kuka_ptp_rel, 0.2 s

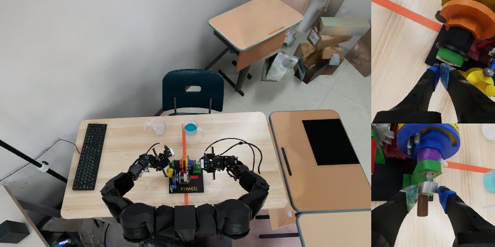R joints 40 39 -71 58 -4 32 25, 325 -86 92, 25 71 -66, 93 0 36, 28. L joints -44 -38 70 71 -44 -30 29, 333 82 96, 25 -51 -82, -91 -42 -1, 0. Camera -87 -10 1242, 50 0 -87, -3 -100 -2

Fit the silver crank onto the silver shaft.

R: PTP_REL {A1 -0.08, A2 0.02, A3 0.09, A4 0.58, A5 0.23, A6 0.03, A7 -0.64}
R: GRIP(12.7)
L: PTP_REL {A1 -0.11, A2 0.15, A3 0.00, A4 -0.28, A5 0.01, A6 -0.14, A7 -0.04}
